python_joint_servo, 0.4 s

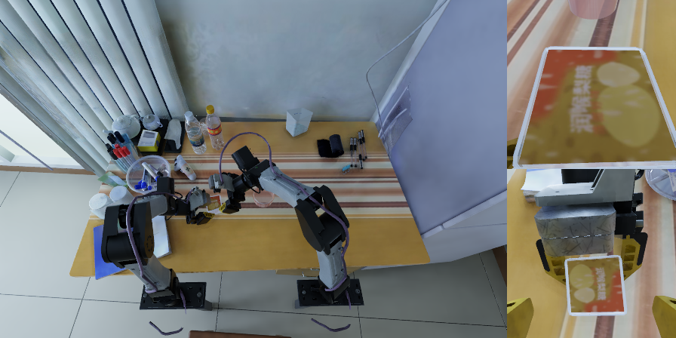R joints 36 115 85 -33 -44 -53, 303 105 114, -15 75 -65, 98 19 -1, 83. L joints 6 101 42 -20 56 75, 295 152 37, 19 -81 -55, -97 -24 1, 55. Camera -80 -13 971, 50 0 -87, -2 -100 -1
right.servo_j([0.637, 2.009, 1.476, -0.572, -0.764, -0.931])
right.gripper.move(0.083)
left.servo_j([0.103, 1.763, 0.740, -0.347, 0.973, 1.316])
left.gripper.move(0.055)

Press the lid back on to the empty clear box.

right.servo_j([0.651, 2.053, 1.498, -0.562, -0.762, -0.933])
right.gripper.move(0.082)
left.servo_j([0.103, 1.758, 0.738, -0.347, 0.973, 1.316])
left.gripper.move(0.045)
